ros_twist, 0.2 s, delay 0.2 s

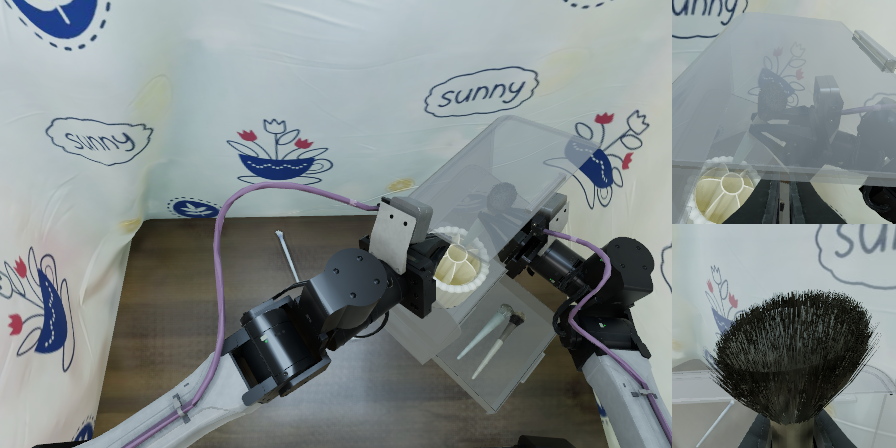R 365 -222 351, 73 68 -4, 68 -73 -3, 18. L 274 -105 451, 58 -79 -20, -67 -60 45, 5. Camera 60 40 938, 45 -3 -89, -3 -100 2

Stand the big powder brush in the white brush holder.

right_twist: {linear: {x: 0.006, y: -0.005, z: -0.124}, angular: {x: 0.12, y: 0.15, z: 0.00}}
right_gripper: {position: 0.000}
left_twist: {linear: {x: 0.000, y: 0.000, z: 0.000}, angular: {x: 0.00, y: 0.00, z: 0.00}}
left_gripper: {position: 0.005}
